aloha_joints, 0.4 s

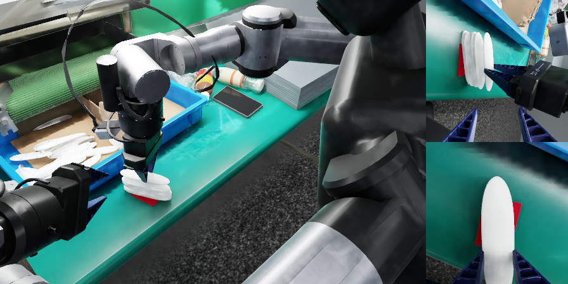R joints -107 -9 71 -43 -87 86 -39, 445 84 75, 16 2 -99, 14 -99 1, 30. L joints -51 74 -31 -70 135 80 79, 441 219 172, 16 -83 -54, 8 -53 84, 44. Camera 88 496 625, 31 -69 -65, -91 -41 0
[-0.887, 1.287, -0.539, -1.228, 2.356, 1.388, 1.381, 0.42, -1.862, -0.151, 1.244, -0.753, -1.520, 1.506, -0.676, 0.29]

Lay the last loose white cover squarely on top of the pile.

[-0.881, 1.286, -0.535, -1.224, 2.360, 1.389, 1.384, 0.43, -1.879, -0.157, 1.298, -0.753, -1.569, 1.479, -0.682, 0.18]
